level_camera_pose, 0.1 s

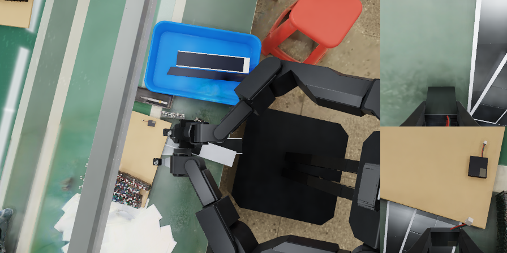R -69 1061 30, -64 76 0, 3 2 100, 23. L -25 1104 -75, 10 100 0, 3 0 100, 23. Camera 1133, 0 100 6, 100 0 0
R483765257436576500503502600023 L494776231510600500503500600023

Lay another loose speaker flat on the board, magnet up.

R469769259444582504508501600021 L494776231510599500503500600020
